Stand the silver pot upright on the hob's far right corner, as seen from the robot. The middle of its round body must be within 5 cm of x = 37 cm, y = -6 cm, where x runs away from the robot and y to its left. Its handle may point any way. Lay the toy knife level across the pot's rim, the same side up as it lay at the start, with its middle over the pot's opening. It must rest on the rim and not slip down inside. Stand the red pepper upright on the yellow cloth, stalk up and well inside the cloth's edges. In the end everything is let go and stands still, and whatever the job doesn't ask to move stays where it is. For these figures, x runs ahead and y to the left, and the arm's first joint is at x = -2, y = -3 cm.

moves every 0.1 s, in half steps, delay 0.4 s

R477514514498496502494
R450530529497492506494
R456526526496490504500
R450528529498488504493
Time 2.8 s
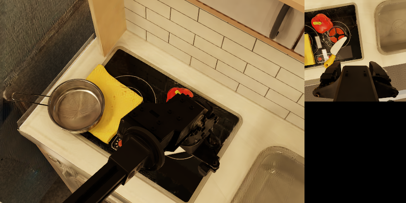C567 R512658300511599504427505568056

R443528535501490506493
R437530538499488508500
R437528542499488506492
R434528548501488506493
R443522541501488506500
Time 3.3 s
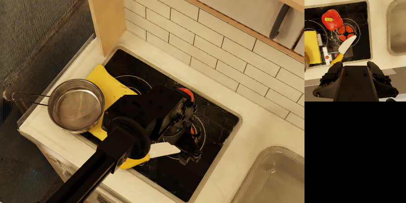C567 R505662305509600503424505565046

R443524537499488506494
R439526542501488506494
R439528538501488506500
R456520524498492504500
R464514519498494502500
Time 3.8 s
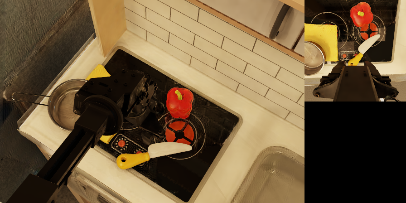C567 R493668314505600502418503558036

R466514521500494504500
R466514521500494504500
R469514517498496504500
R473510514
R475508512500496502500
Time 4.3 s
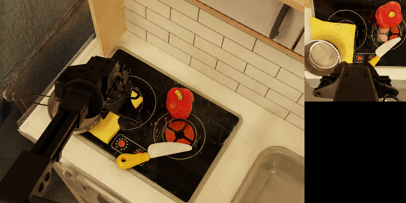C567 R484673320502600502415501553032

R477508510
R477508512
R479508512500498504500
R481506510
R486504505
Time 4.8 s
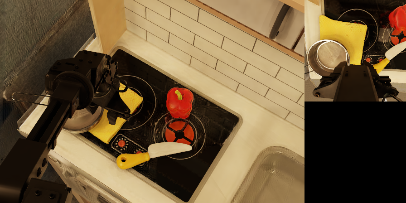C567 R479675323501600501413501550032

R488502503
R490502503
R490502503
R490502503
R492500503
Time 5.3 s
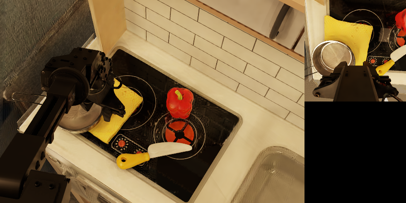C567 R477676324501600501413500549032

R496502500
hold
hold
hold
R501516494
R505528492498502500500
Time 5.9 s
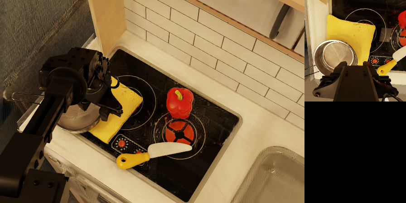C567 R476676325500600501413499549032

R505532488494502501500
R505524488494502501500
R505520490
R505520492
R503520492
R503518494
R503518494
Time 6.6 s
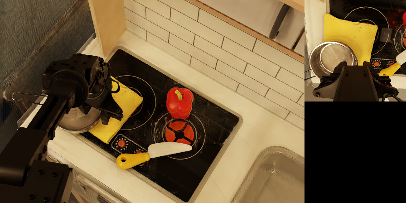C567 R476681325500600501413499549032

R503520494
R503514492
R503508492
R505504493
R506502495
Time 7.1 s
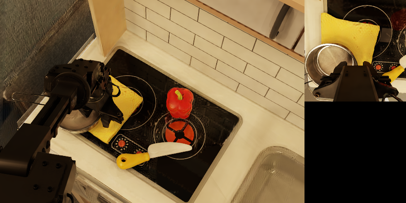C567 R476685325500600501413499549032

R504504496
R503504494
R504502496
R504500498
hold
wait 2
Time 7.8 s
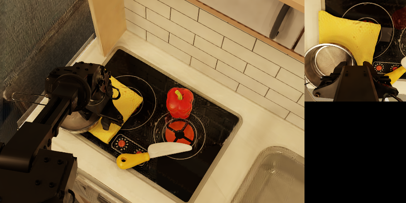C567 R476686324500600500413500549032

hold
R500500500500502500469
R500500500500502500469
R500500500500502500483
R500500498500500500494
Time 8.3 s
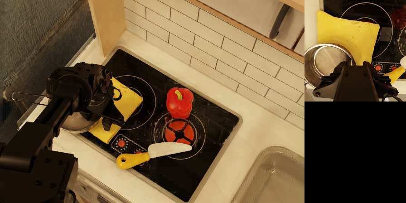C567 R476686324500600500413500549032

R500500498500500500494
R500500498500500500494
R502466502
R502432504
R514408503502510498494
R527396506508522497494
R550410496506530497494
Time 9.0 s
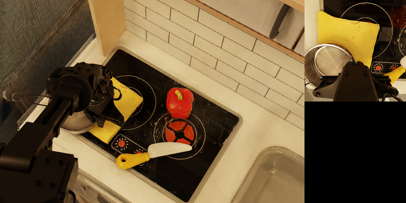C567 R476686324499600500413499550007

R571424490504536498494
R581456485502536498494
R583478485502532498494
R563490486500524498494
R563494486500524498494
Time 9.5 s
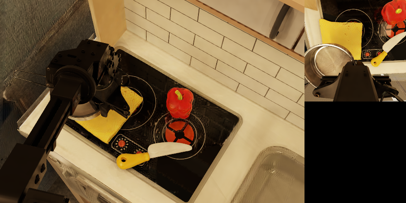C567 R482668322498600499422499562007

R569496484498528498494
R565496484498526498494
R569496484500526498494
R575496483500528500494
R561496485500524500494
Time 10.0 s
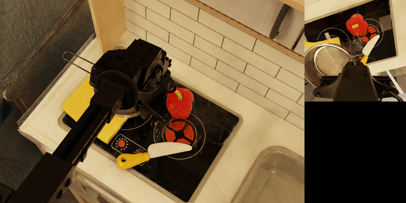C567 R498663319499600501439499579007

R561496485500526500494
R567496484500528500494
R563496484500524498494
R561502483498524500494
R563504484500526500494
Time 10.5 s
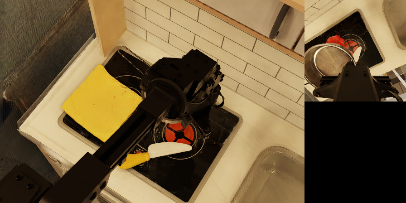C567 R513664315499600501458499591007

R557514489502522498494
R547524490500518498494
R526538494500510498494
R510550497500504498494
R502556498
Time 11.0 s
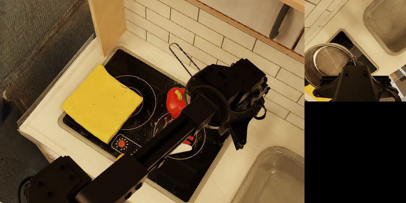C567 R528665312500600501477499597007

R498556498
R500540498
R500530498
R502528502
R500526502
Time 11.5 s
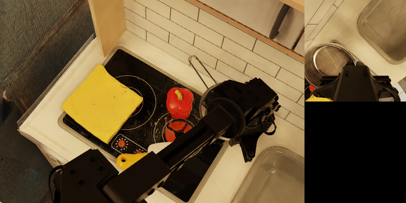C567 R532675311501600501483499599007

R502520500
R500516500
R500514502
R502514502
R500514502
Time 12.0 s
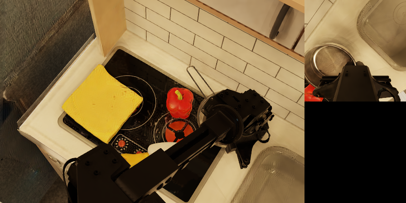C567 R532683311501600500483500599007

R500514502
R500506502
hold
hold
hold
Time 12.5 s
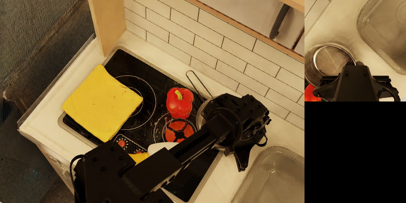C567 R532687311501600500483500599007

R500502502500500500522
R502502500500502500522
R500502502500500500516
hold
hold
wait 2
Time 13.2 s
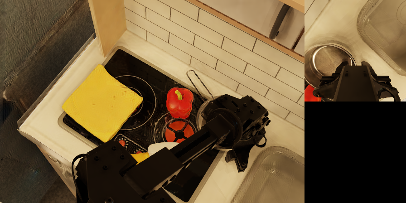C567 R532688311501600500483500599027

R502482500
R502466502
R502454500
R502448500
R497440506502506498507
R489432513502512498507
R465428535502518498516
R444428553500524500513
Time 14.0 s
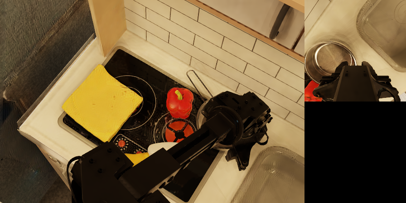C567 R532683311500600500483500599027

R430456566500516500517
R433484562500510500510
R444498547498508500506
R459496534
R466500529498502500500
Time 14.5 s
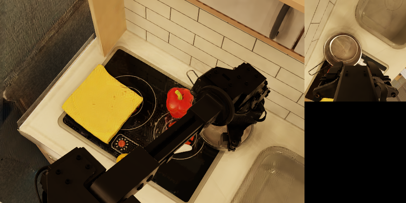C567 R526669316500600501505499600048

R470502527498506500500
R472504523498502500500
R476502520500500500500
R480500518
R483502516500500500500
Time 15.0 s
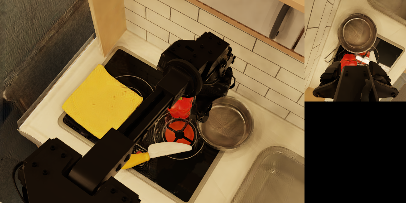C567 R517668326501600502515498599056

R483502516500502500500
R483500516
R483500516500500498500
R485500511
R491500507
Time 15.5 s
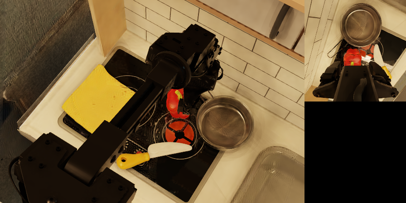C567 R513669329501600501518499598056

R494498505
R497500506
R497498506
R494498505
R496498502
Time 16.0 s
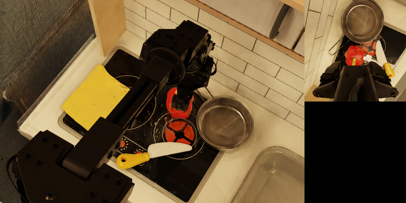C567 R511669330500600501520499598056

R498498502
hold
hold
R498518498
R498534498
R498538496498500502500
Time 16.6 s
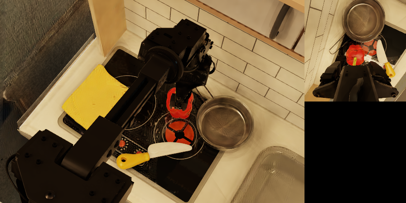C567 R511669331500600501519498598056

R495536492
R498528496
R498524496
R498522496
R497522494
R498520496
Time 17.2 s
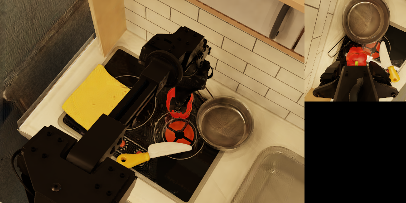C567 R511674332501600502519498598056

R498520496
R497518494
R498512496
R498508496
R498506496
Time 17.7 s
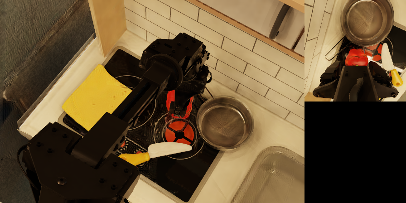C567 R511678332501600502519498598056

R498504496
R500504496
R500506496
R500504498
hold
hold
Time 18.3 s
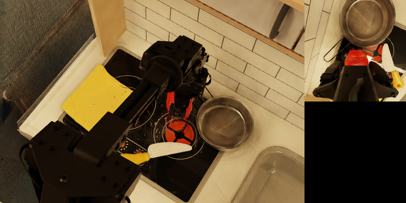C567 R511680331501600502519498598056

hold
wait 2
R500500500500500500460
R500500498500500500460
R500500498500500500460
R500500500500500500460
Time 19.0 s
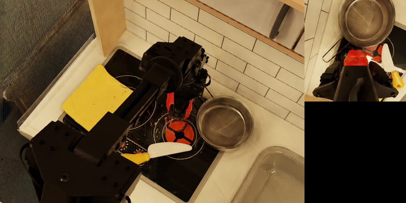C567 R511680331501600501519498598056

R500500500500500500460
R500500500500500500460
R500476500500496500490
R500450502502490500490
R482440502500478500490
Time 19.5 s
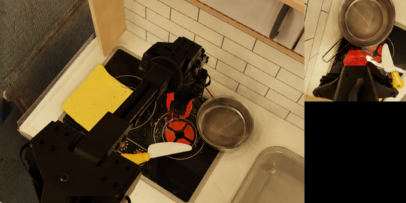C567 R511680331501600501519498598042

R466436503500470500490
R442450507500466500490
R425466511500464500490
R446480507500474500490
R449488509502476498490
R443490509504472498490
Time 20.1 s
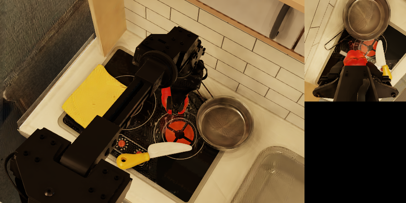C567 R507672330500600500505500600042

R425494511504464498490
R417496513504460498490
R444498507500474500490
R450504506500476500490
R452510506500476500490
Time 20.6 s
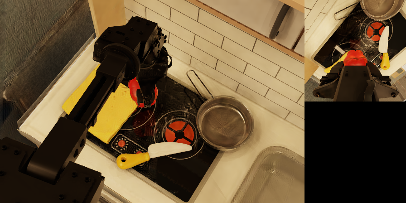C567 R493669332500600501482499598042

R452512506500476500490
R466516505502482500490
R480522502500488500490
R486522501500492500490
R488520501498492500490
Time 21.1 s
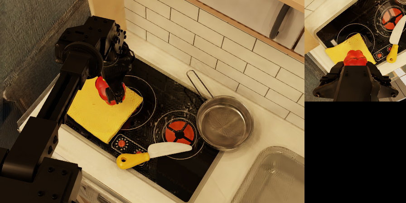C567 R480670333499600501461499592042

R490516501498494500490
R492514503
R494514503
R494516503
R494514501
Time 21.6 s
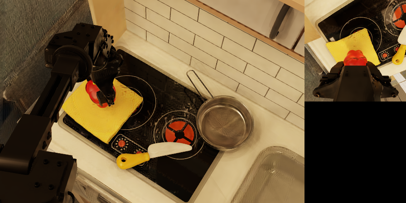C567 R477675333499600501454499589042

R494508501
R494502503
R496498504
R494500503
R496500502
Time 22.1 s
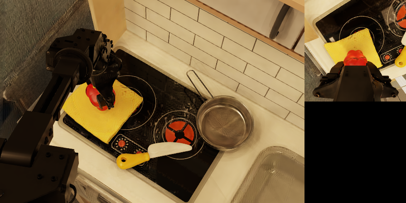C567 R477678333500600501453499588042

R496498504
R496498502
hold
hold
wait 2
R500500500500500500516
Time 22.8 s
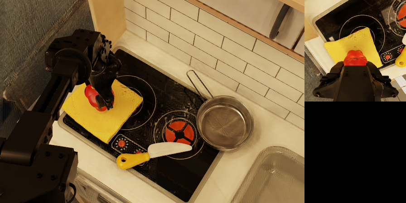C567 R476678333499600501453499588042

R500500500500500500516
R500498502500500500513
hold
hold
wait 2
R500484500
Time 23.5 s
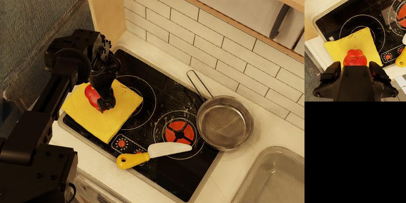C567 R476678333499600501452499588056

R500468502
R500456502
R502452502
R504448502
R506450499
R520466482504506498496
R535482463504512498500
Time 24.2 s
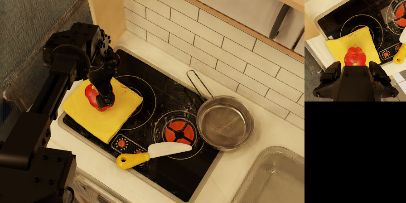C567 R476674333499600500452500588056

R545496444502514498489
R557504439502514498491
R557506437502514500495
R555512439502516498492
R553520441502516498493
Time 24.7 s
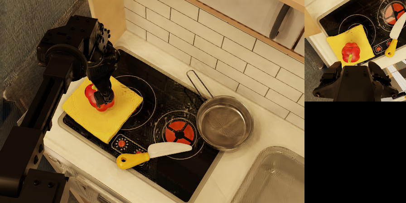C567 R477667329499600501454499589050

R547522446502514498500
R533514461500512500500
R524518474500510500500
R517526482502508500500
R515528483498508500500
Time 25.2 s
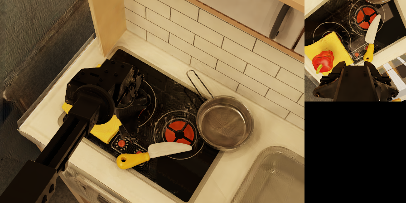C567 R488671316500600501462499592037

R513524485498506500500
R511522487
R511518485498506500500
R509516489
R511516489
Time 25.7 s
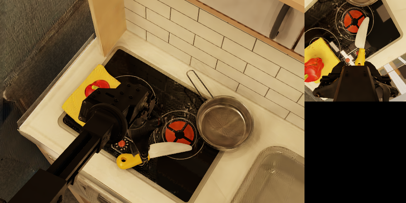C567 R492675311500600503466498594037

R509516489
R509514487
R507508489
R507504493
R506502495
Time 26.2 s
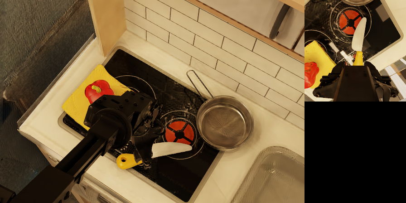C567 R493679310500600502467498595037

R506502495
R506502495
R506502495
R504502496
hold
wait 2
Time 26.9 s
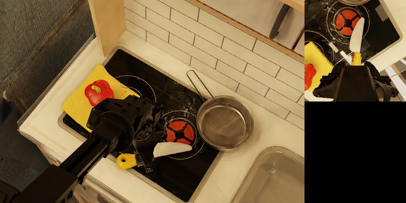C567 R494680309500600502468498595037

hold
R502514498500502500500
R504526498500502498500
R504530496
R502522496
R500516498
R502514500498502498500
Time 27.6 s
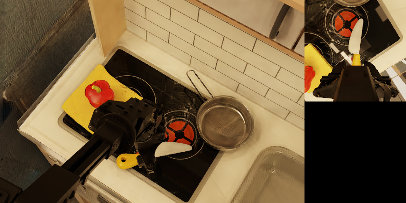C567 R494682309501600502469498595037

R502516498
R500516500
R500516500
R500510500500502500500
R498504498
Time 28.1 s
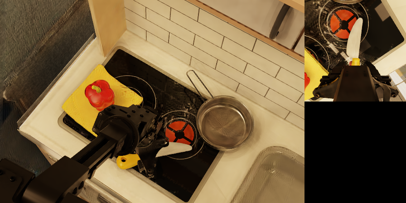C567 R494687308501600502470498595037

hold
hold
hold
hold
R502500502500500498464
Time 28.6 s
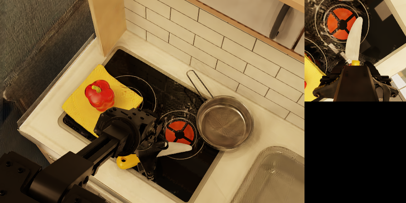C567 R494689308501600501471499596037

R502500502500500498464
R500500502500498500478
R500500500500498500481
R500500500500498500481
R500500500500498500481
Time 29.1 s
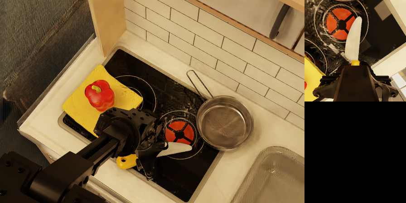C567 R494689308501600501472499596021

R502468502
R502436504500500500490
R515420509502498500490
R532418517504494498490
R552440519
R566460522500498498490
R558476517
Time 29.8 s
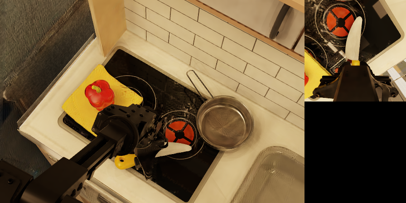C567 R494684308499600499472500596020

R560494517
R566500520
R568502520498500500490
R564512516
R556518515496498502490
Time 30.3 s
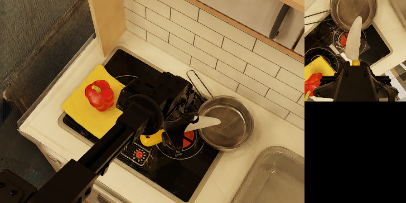C567 R506672314501600502469499595020

R545520510
R537516507
R522520502
R510522499500500500490
R506520499
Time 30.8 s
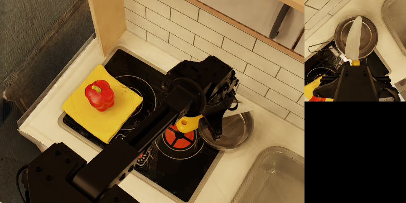C567 R520674319501600501467499595020

R504516500
R502510500502500498490
R502510498
R502512498
R502516496
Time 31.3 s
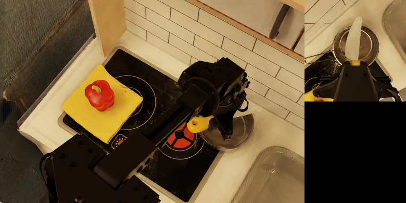C567 R524678320501600501468500595020

R500514496
R502508496
R502502498
hold
hold
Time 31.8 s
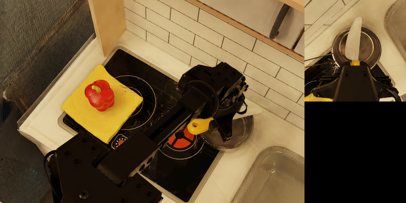C567 R524681321502600502468499595020

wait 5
R500500498498498500524
R500500498498498500524
R500500500500500500519
hold
hold
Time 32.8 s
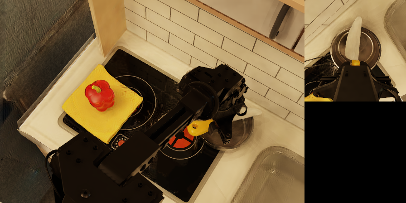C567 R524681320502600501468499595022

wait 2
R498484498
R498470498
R498458500
R500452502
R488446501500498500500
R474442500500496500500
